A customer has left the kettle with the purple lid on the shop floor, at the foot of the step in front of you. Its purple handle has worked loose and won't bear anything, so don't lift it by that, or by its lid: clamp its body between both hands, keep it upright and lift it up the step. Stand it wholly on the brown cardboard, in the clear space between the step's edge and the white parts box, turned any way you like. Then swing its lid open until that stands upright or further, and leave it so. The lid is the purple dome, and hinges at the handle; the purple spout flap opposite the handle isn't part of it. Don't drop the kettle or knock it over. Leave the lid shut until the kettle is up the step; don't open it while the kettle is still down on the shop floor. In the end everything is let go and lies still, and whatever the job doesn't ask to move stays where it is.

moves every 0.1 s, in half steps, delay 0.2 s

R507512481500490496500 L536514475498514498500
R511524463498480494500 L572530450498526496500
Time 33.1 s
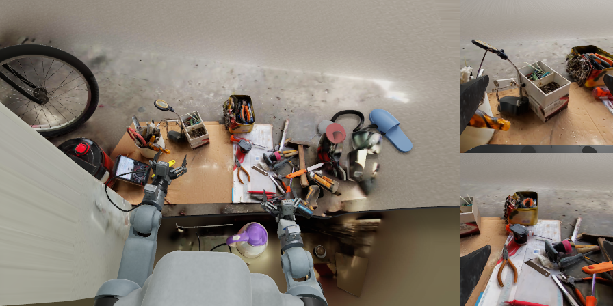C567 R544783337487529595599501513102e571753175 L444776371519524595598502480102e417773208

R520544448495476490500 L591548429496532494500
R518548444495474490500 L596558420494536494500e441470466
R516556441493476490500 L590568417494536494500e438468473
R514558441495476490500 L586574415494534496500
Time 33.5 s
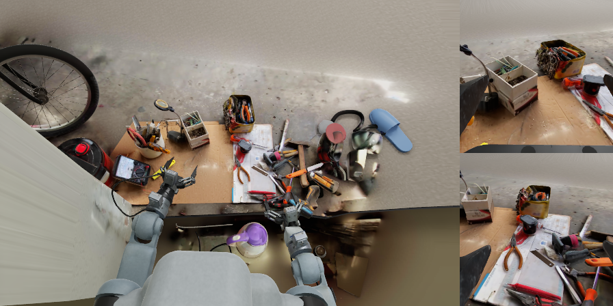C567 R545789328472530591595497531102e580746172 L461783359540524589591498459102e412770204

R513564437495476490500 L579580412492534497500
R517568435495476490500 L575580410494534494500
R515572431495476490500 L565584409494532494500
R517576429495478490500 L563590407494530496500
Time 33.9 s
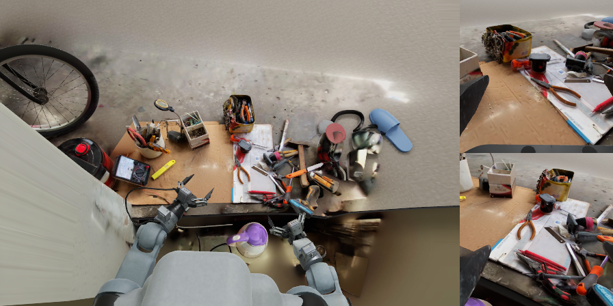C567 R547801314456534583586491549102e589737170 L480798339564524573576493436102e403765200

R513582431493478492500 L555592406494530496500
R507586433493478492500 L553594404494532496500
R499588434495478492500 L543596404494532496500
R497590436495478492500 L539594407494530496500
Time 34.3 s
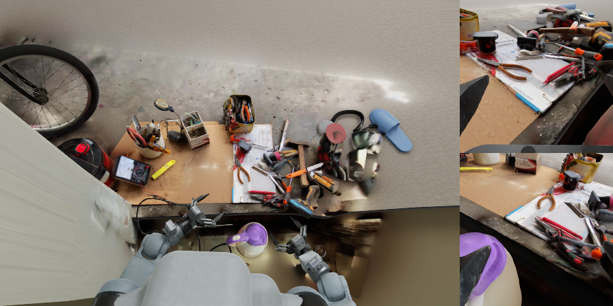C567 R548815302446539575578488562102e593734172 L491813322578523558562489422102e401764200

R486594447495478492500 L535596409494528496500
R475594460495478492500 L537596409494530496500
R470584470498480494500 L532586423494526498500
R472576474498484496500 L529574438496520498500
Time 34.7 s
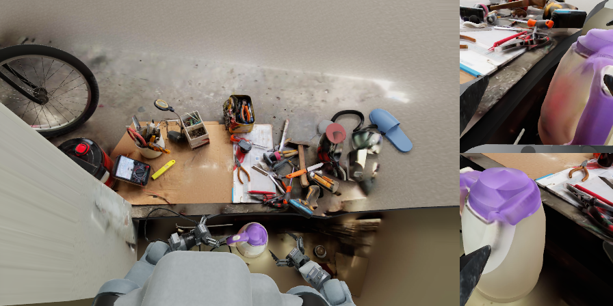C567 R544833291437544564566485574102e595737176 L500830303590521539542485411102e401765204

R480564477498488496500 L522558452498516498500
R488554479498490496500 L517550459496514498500
R495528488 L506528479498508498500
R498510496 L502510494
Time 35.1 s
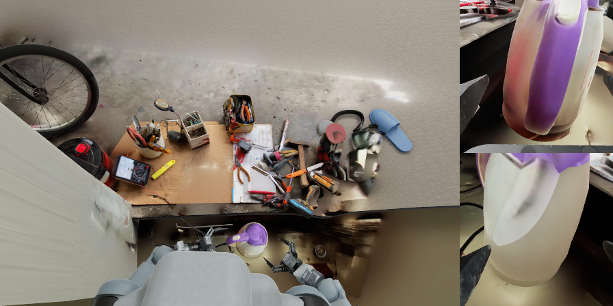C567 R540846286432546557557484580102e593744180 L504842292594521527530482406102e404768209

hold
hold
hold
R490530501 L516528501502502500500
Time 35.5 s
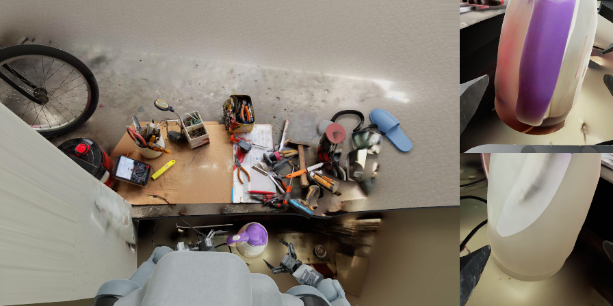C567 R540847286432547557557484581102e592746182 L505844291594521526529482406102e406770212

R480558506498500498500 L528558502502506500500
R475564510496500498500 L536564503500506500500
R475552516496500498500 L533558508500506502500
R477536518 L533542506
R477526518498500498500 L531528506500504500500
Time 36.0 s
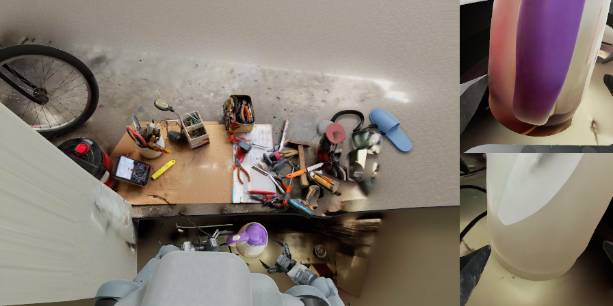C567 R535858287432549555556485582102e588752186 L511854292595520522526484405102e412774218

R481514515 L525516506
R483506515 L521510506
R487500511 L514502503e495500510
R489498509 L512498501e488498507
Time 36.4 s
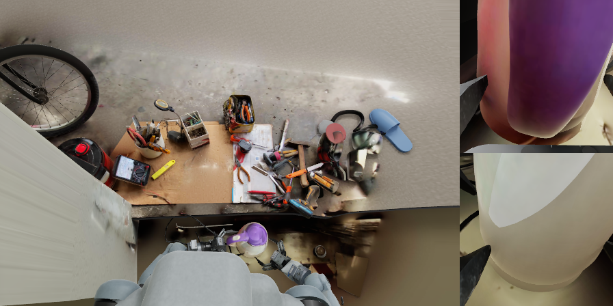C567 R531862290433550555556486582102e586756188 L517858294596520521524483404102e417776224

R490496505 L512496497
R488494505 L512492499
R488492503500500502494 L512490497500500500494
R486490501502500502493 L514490497500500500494
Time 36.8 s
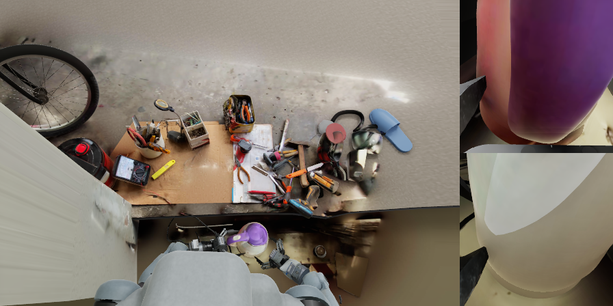C567 R531862291433550555556486581103e585756189 L517858294596520521524483404102e416776225

R484490501502498502492 L514488497502500498493
R484488503 L514486497e490498505
R482482501 L514478495e484496501
R484474501 L516472495502504498504
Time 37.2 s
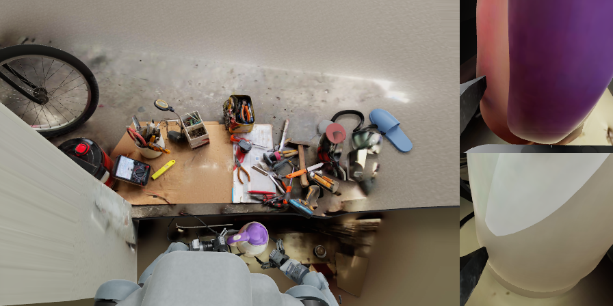C567 R531861291434551555557485581102e586755188 L517858294595521522526483405101e415775224

R486454501 L518452495
R484440499 L517436493
R482418501 L516414495
R482402501 L516398497
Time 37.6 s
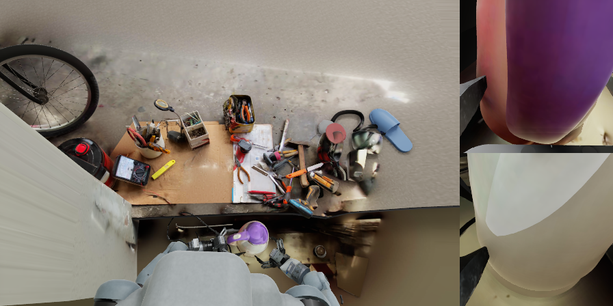C567 R531854291434552555557486581101e589751185 L517851294595522521525483405101e409773221

R480392506502494502504e545446481 L514388497504498494500
R480392506502490502500e548448492 L512388497504494494500
R475394512504484502500 L508390501503488492500
R471396518502480502500 L504390506503484490500
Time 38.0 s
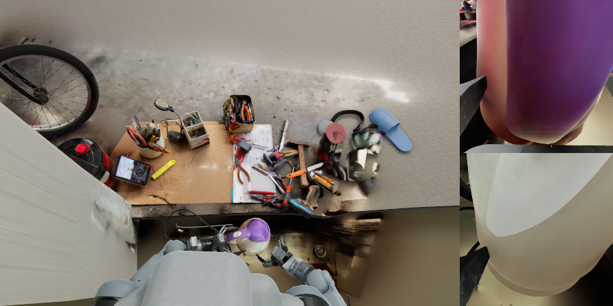C567 R531839292434553553555486582101e595744182 L517835295595522524528483405101e403769214

R473430512502486504500 L508426501503490492500
R478464504504494504500 L512462495
R479486494 L513482491
R480486496 L514482493
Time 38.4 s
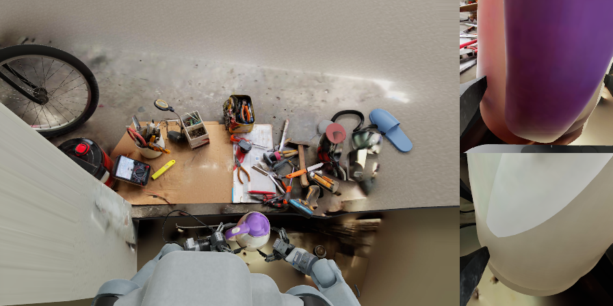C567 R530827295430553549549485586100e601738184 L516824296593519532535484408101e399766208

R480486498 L514482493
R480486498 L514482493
R480486498 L515482493
R482486497 L515482493
R482486497 L514482493
R480486498 L514482493
R480486498 L515482493
R480486498 L515482493
R482486497 L514482493
R460460525500486504500 L493456519502492494500
R440436553500476502500 L473432542503480492500
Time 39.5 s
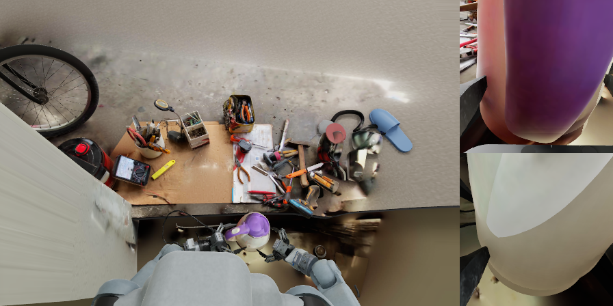C567 R530827295431553549549485586100e602739186 L516824296593519532535484408101e399765206

R422436578504468500500 L457436563507474489500
R416460583502468500500 L451458568507472489500
R414476583500466500500 L449474570507472489500
R414484583500466500500 L451482570505470490500
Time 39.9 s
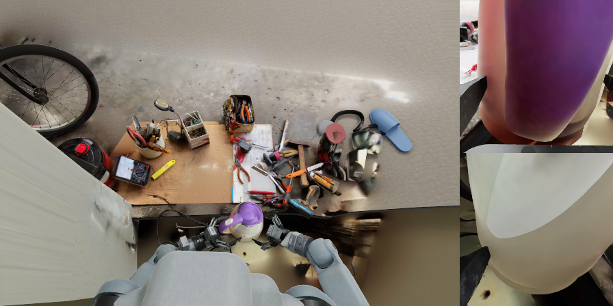C567 R520820309425556536533485593099e603747201 L505816308586515549551484415101e399764203

R412486581500466502500 L451484572507470489500
R412488581500466502500 L451486572507470491500
R412490581500468500500 L451488574507470491500
R412490579500468500500 L452488576507472491500
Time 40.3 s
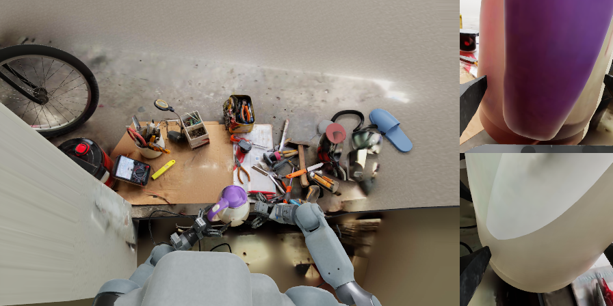C567 R507819327421558518512485598099e597759229 L493816323573509567568484428101e403765201

R414492577500472500500 L452490576508476493500
R415494575500474500500 L452490576510478495500
R419498568500476502500 L455492574508480495500
R423502564498478502500 L457496571506484496500
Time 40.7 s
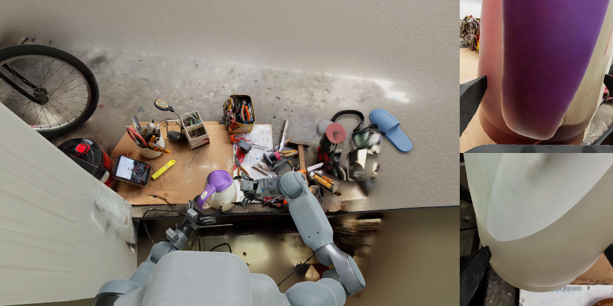C567 R492820346420560503492485599098e583762259 L479817340557503582581484444101e409769204

R428508556498484500500e438472601 L461500567506490498500
R432512549498488500500e445468588 L465502563506494498500
R446518534498492502500 L478506548
R456522521 L485510537
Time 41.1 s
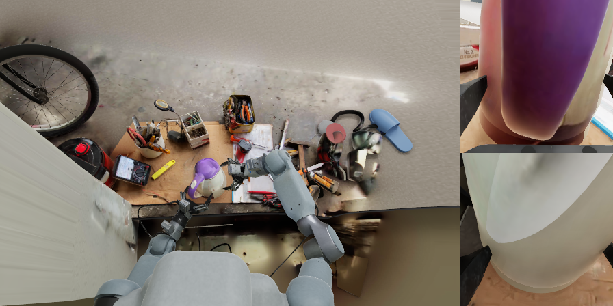C567 R482822359421561496484485598098e572759276 L470819351551502586585483450101e411771210

R468522506 L498508524
R474518500 L503504518
R479514494e495490514 L509500511
R479512492e501490512 L511498509
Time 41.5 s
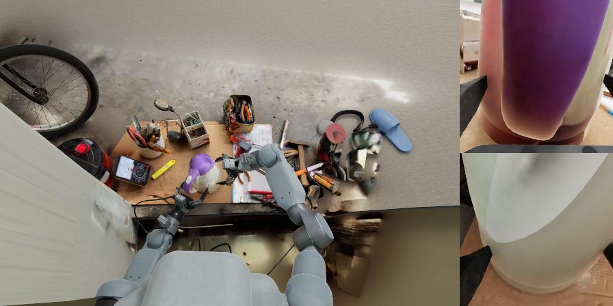C567 R478827363421561495484486598098e566756283 L466824355551502586585483450100e412773216

R485510489 L515496507
R485510487 L514498503
R481506487500496502509 L512498501502502500507
R481504487 L508500501
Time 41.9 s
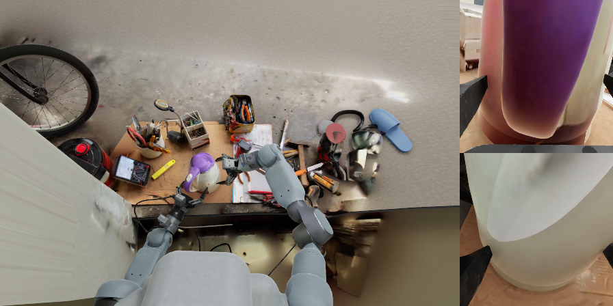C567 R478829364421561496484485598098e565755285 L465825356550500586585484450100e412774218

R481502489498496502514 L506500500502502500514
R483502489e497492510 L504502500
R485502491e499490512 L502504498
R494504494 L500504498
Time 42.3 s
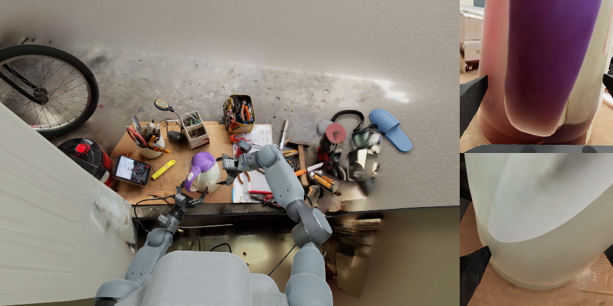C567 R477830364420560496484486598102e565754286 L465825356551499586585484450101e413774219

R494504494
R494502494
R494502494
R493500492
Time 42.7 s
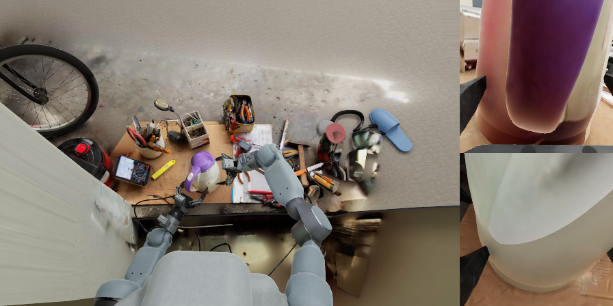C567 R477830364420560495483486597102e565753288 L465826356551499586585484449102e413774219

R493500492
R494500494
R496500494
R496500494
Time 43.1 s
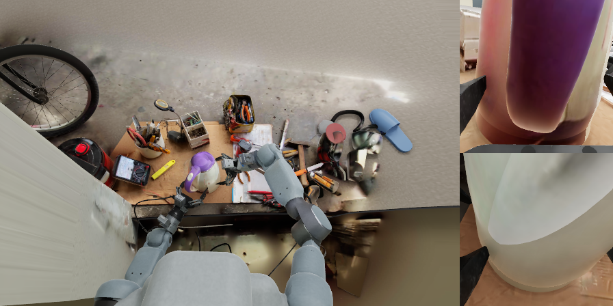C567 R477830364420560495483486598103e565753287 L465826356551499586585484449102e413774219

R496500494
R496500494
R496500494
R496500494
R496500494
R496500494
R496500494
R516492495500502504500 L497500492498498500500
R538486495498504506500 L493500483
R550472494495512512482 L488498475498496500500
R554460498495522518482 L480500471498492502500
R548460494494526521460 L480498471498490502500
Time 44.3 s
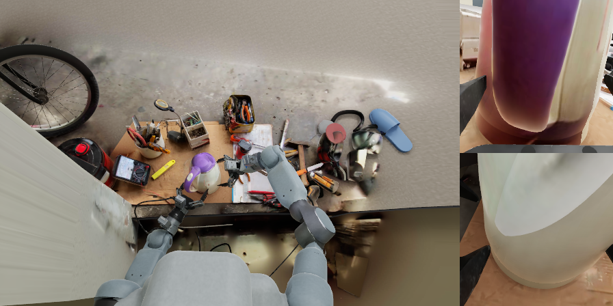C567 R481827362417555496486487598098e570755283 L465825354550500586585483450102e412773216

R535462491494526523467 L482498473496492500500
R523456492494524523460 L484496475496492500500
R523456490494524523465 L484494475498490502500
R517446493494526523460 L482494469498490502500
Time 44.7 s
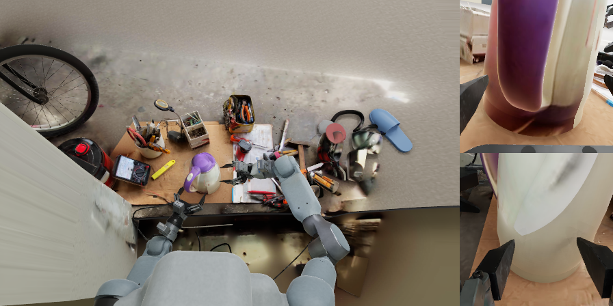C567 R487819359409541508505492600050e580759270 L463825348546502589588483455102e412771209

R513442491494526521464 L483492465496492500500
R504432494495520516477 L481490461496492500500
R498428498497516512493 L481486459498494502500
R502452506500510506500 L484492475
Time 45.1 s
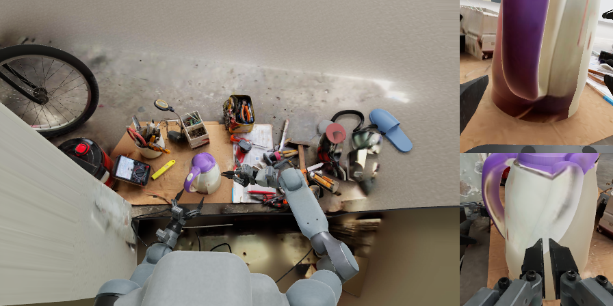C567 R488807356406528520521500598000e585762259 L460823342541504591590483460102e412769202

R509484507 L489498491
R513500509 L492500501
R513502511 L492502499
R513502511 L492502499
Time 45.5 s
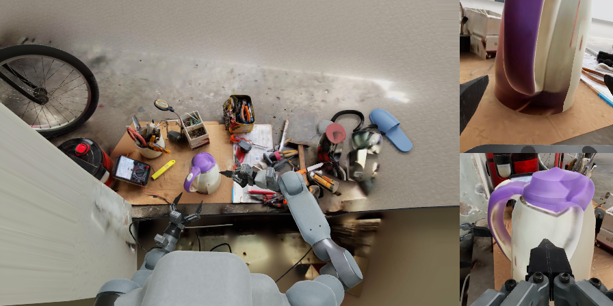C567 R486801356406525523524500597000e587763254 L459822339540504592591483461102e411767198

R513500511 L492502499
R511500509 L494502500
R506500506 L496500500
R502500502
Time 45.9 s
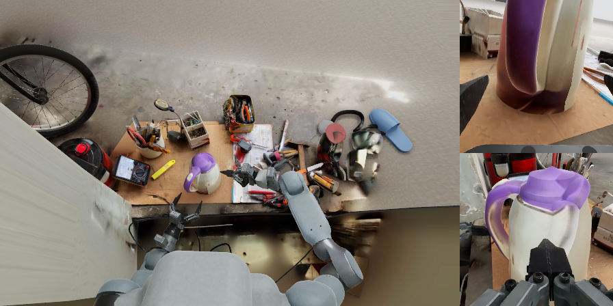C567 R487801357406525524525500597000e587763254 L459822339540504592591484462102e411767197

R502500502
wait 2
R484500505
R469498510
R463496509
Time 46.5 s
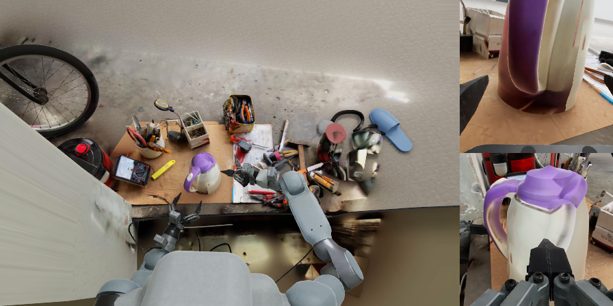C567 R487801358407526525526500597000e586763255 L458822339539505592591484462102e411767197

R466500507
R474502504
R478500502
R484498501
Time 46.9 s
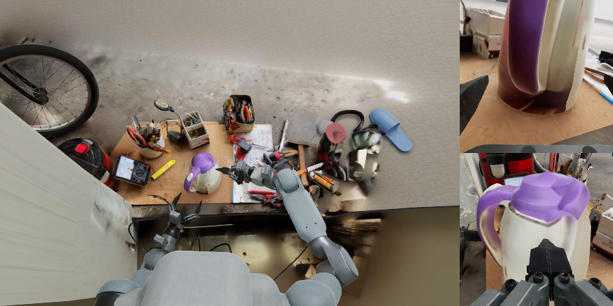C567 R481801360407526525526500597000e584764257 L458822339539504592591484462102e411767197

R488498501
R490494501
R490490501
R490488501
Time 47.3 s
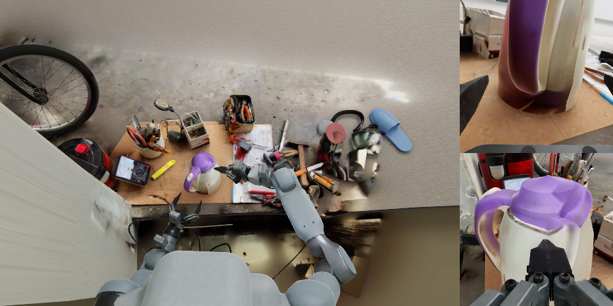C567 R480800360407526525526500597000e583764258 L458822339539505592591484462102e411767197

R490484501
R490482501
R490480501
R490478501
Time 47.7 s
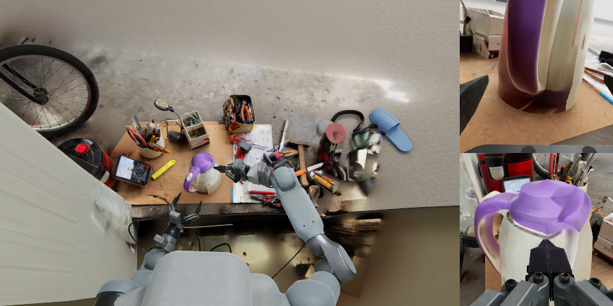C567 R479798361407526525526500597000e583764258 L458822339539505592591484462102e411767197

R492478501
R492476501
R490476501
R492484499
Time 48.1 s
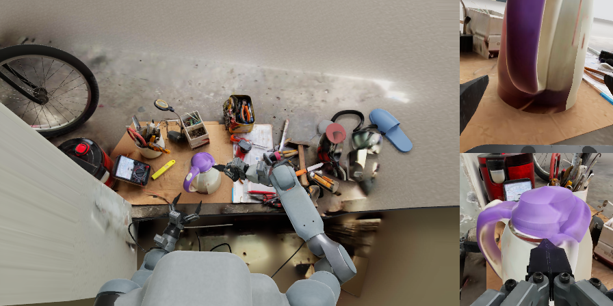C567 R478795361407526525526500597000e583764259 L458822339539505592591484462102e411767197

R496492500
R498496500
hold
hold
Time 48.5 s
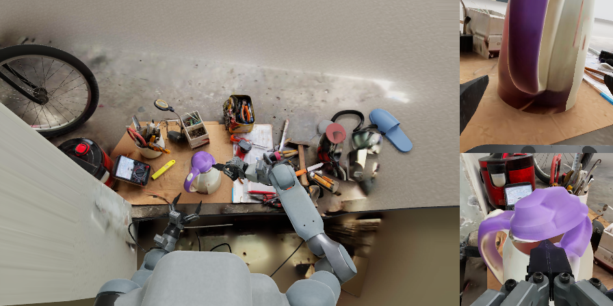C567 R477794361407526525526500597000e583764259 L458822339539505592591484462102e411767197

hold
R494500502
R490502507
R485496509
R481490508
R480478504
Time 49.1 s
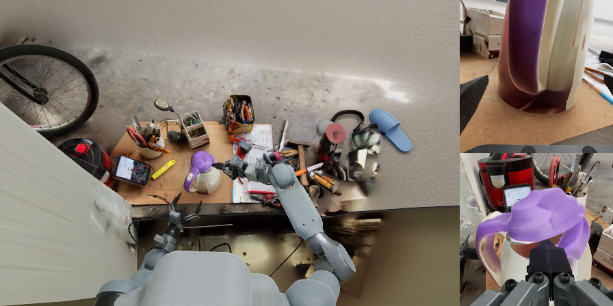C567 R476793362407526525526500597000e582764260 L458822339539505592591484462102e411767197

R480468498
R477456490
R479450484
R476460472
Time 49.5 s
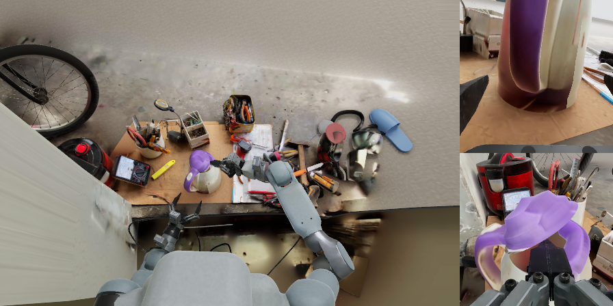C567 R473788362407526525526500597000e582763261 L458822339539505592591484462102e411767197

R475472462
R470486454
R471492456
R475500462
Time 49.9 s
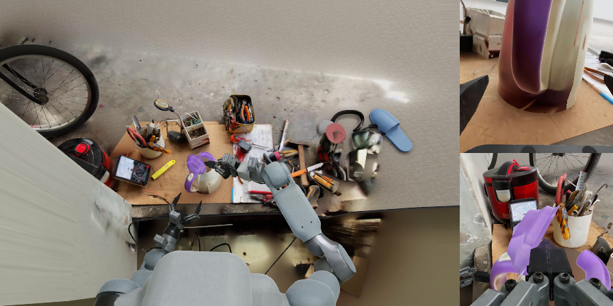C567 R468780357407525525526500597000e583764258 L458822339539505592591484462102e411767197

R479504465
R488506479
R495506488
R500504496
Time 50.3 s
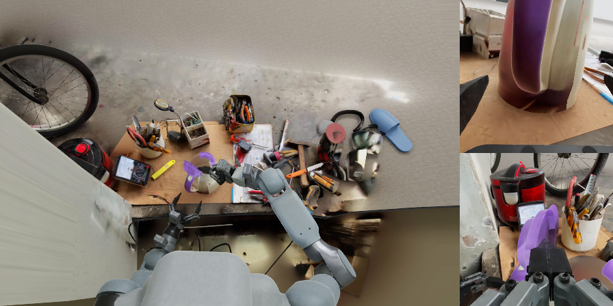C567 R464780351406525525526500597000e583765255 L458822339539505592591484462102e411767197

R500504496
R498504498
R498504498
hold
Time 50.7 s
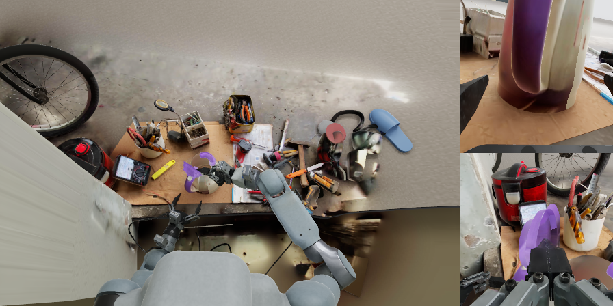C567 R464780351406525525526500597000e583765255 L458822339539505592591484462102e411767197

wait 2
R525496510500500500514
R548492520500500500505
R572484525502500500540
R578478518502500500540
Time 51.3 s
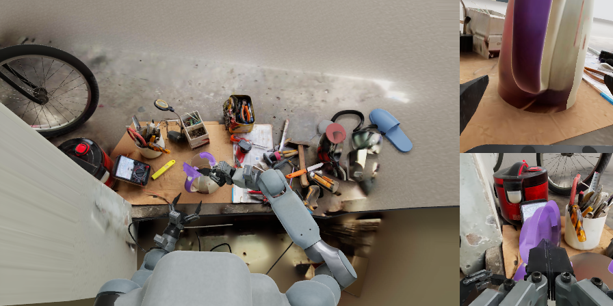C567 R468781352406526524525501597006e585764254 L458822339539505592591484462102e411767197

R577480508500502500540
R570480503500502500526
R556482496502500500514
R548484494502500500506
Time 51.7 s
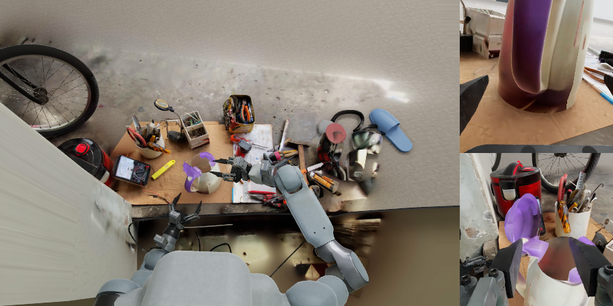C567 R483777353407526524525501597054e592760253 L458822339539505592591484462102e411767197

R526488496
R510494499
R500494498
R500496500
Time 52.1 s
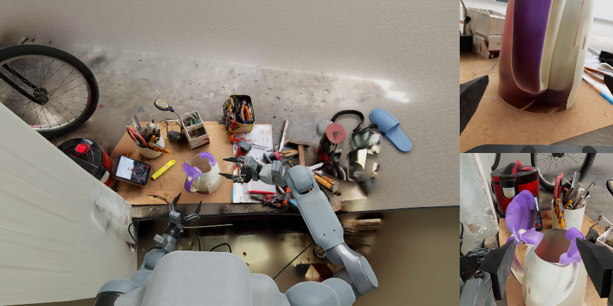C567 R489776353407526525526500597059e596758250 L458822339539505592591484462102e411767197

R500496500
R500496500
R502496500
hold
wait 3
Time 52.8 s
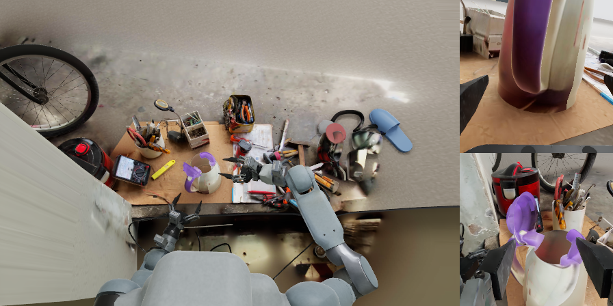C567 R489775353407526525525500597059e596758250 L458822339539505592591484462102e411767197

hold
hold
hold
hold
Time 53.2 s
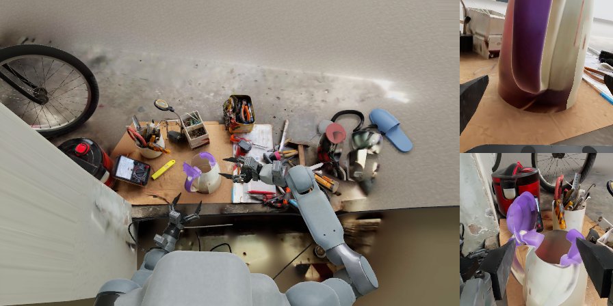C567 R489775352407526524525500597059e596758250 L458822339539505592591484462102e411767197

hold
hold
hold
hold
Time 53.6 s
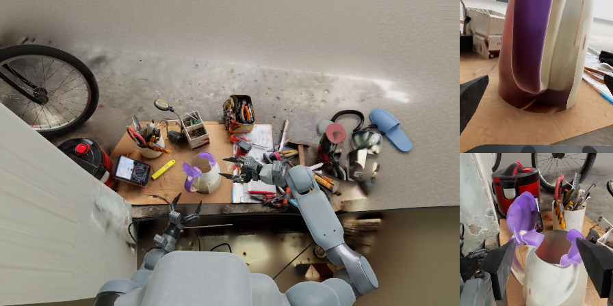C567 R489775352407526524525500597059e596758250 L458822339539505592591484462102e411767197

hold
hold
hold
hold
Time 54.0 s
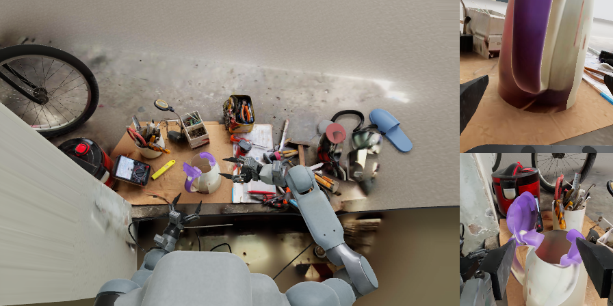C567 R489775352407526524525500597059e596758250 L458822339539505592591484462102e411767197

done
